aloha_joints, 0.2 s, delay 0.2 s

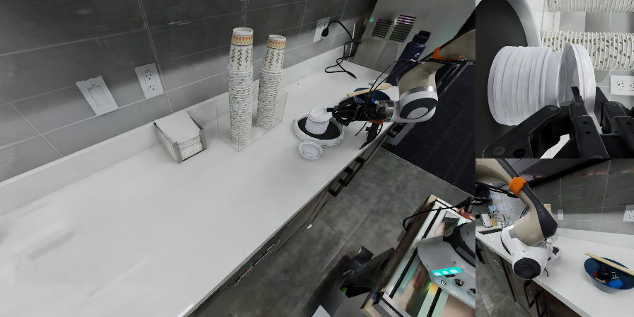R joints -34 20 -5 -132 100 104 -62, 566 -157 105, 79 59 -18, 15 10 98, 16. Camera 271 601 579, 52 -43 -74, -63 -77 0
[-0.591, 0.350, -0.087, -2.301, 1.744, 1.817, -1.081, 0.18]

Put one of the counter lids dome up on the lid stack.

[-0.598, 0.358, -0.072, -2.289, 1.744, 1.835, -1.080, 0.17]
